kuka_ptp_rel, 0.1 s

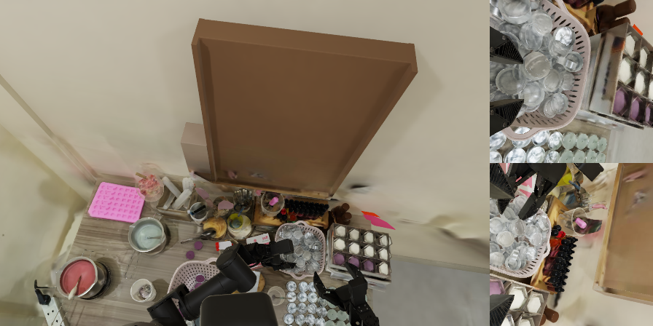R joints 61 -7 -45 -161 -30 41 29, 277 -315 238, 80 25 -54, 29 -96 -1, 108. L joints -20 2 -56 -106 -23 62 -49, 330 -209 93, 9 -69 -72, -99 -14 0, 47. Camera 62 -4 1375, 47 -2 -88, 0 -100 2

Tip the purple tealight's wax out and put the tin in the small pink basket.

L: PTP_REL {A1 0.00, A2 0.00, A3 0.00, A4 -0.05, A5 0.00, A6 0.01, A7 0.00}
L: GRIP(53.3)
